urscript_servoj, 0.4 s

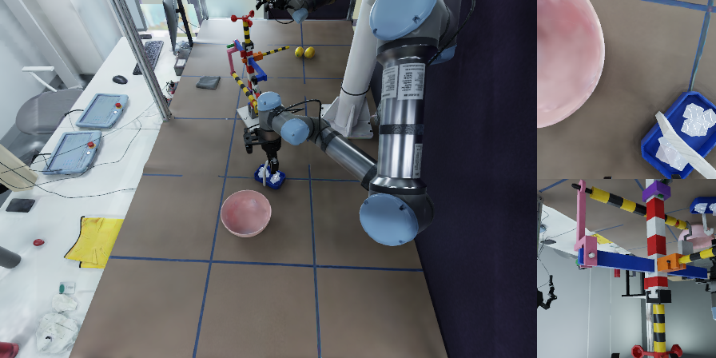R joints 51 -85 121 -9 107 -149, 446 -220 479, 47 86 -22, -88 48 1, 44. L joints -48 -89 -123 -88 -120 -64, 382 456 167, -3 8 -100, 23 -97 -8, 51. Camera 360 1117 1016, 3 -58 -82, -100 -4 -2
servoj([0.8921, -1.4918, 2.1175, -0.1509, 1.8705, -2.6078]) # right
rq_move(127) # right
servoj([-0.8321, -1.5462, -2.1485, -1.5440, -2.0984, -1.1110]) # left
rq_move(108) # left

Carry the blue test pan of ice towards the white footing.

rq_move(126) # right
servoj([-0.9605, -1.5887, -2.0214, -1.5981, -2.3508, -1.3237]) # left
rq_move(107) # left
